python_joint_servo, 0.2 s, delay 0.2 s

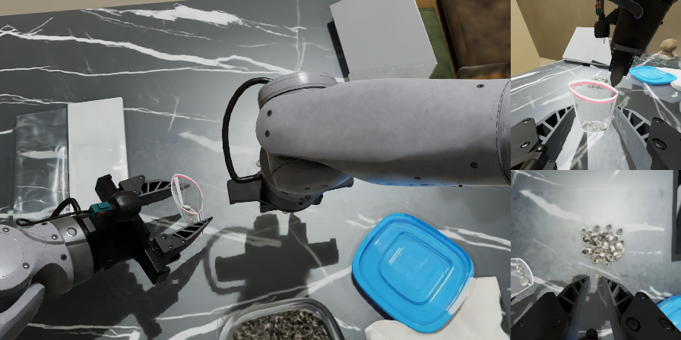R joints -7 -71 -30 -80 155 19 -50, 439 -42 23, 14 1 -99, 5 -100 0, 18. L joints 64 -44 -30 -77 -40 -9 -30, 442 72 40, 42 -81 -40, -89 -46 0, 51. Camera 82 36 859, 44 -5 -90, -12 -99 0
right.servo_j([-0.126, -1.239, -0.528, -1.395, 2.703, 0.337, -0.881])
right.gripper.move(0.018)
left.servo_j([1.123, -0.759, -0.527, -1.345, -0.694, -0.152, -0.527])
left.gripper.move(0.051)

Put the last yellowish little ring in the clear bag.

right.servo_j([-0.141, -1.241, -0.533, -1.386, 2.692, 0.330, -0.870])
right.gripper.move(0.017)
left.gripper.move(0.045)
